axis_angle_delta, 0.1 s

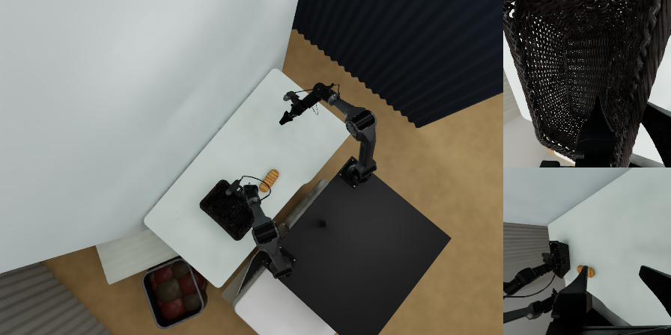R 443 -264 201, 19 69 -69, -5 -70 -71, 90. L 349 199 78, 8 31 -95, -1 -95 -31, 52. Camera 305 151 1414, 9 -9 -99, -75 -66 0

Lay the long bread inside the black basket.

right rotation: -0.45 0.14 -0.88 0.1; gripper: 9.0
left position: -0.2 -3.2 6.5; rotation: -0.15 -0.22 -0.96 6.5; gripper: 9.0
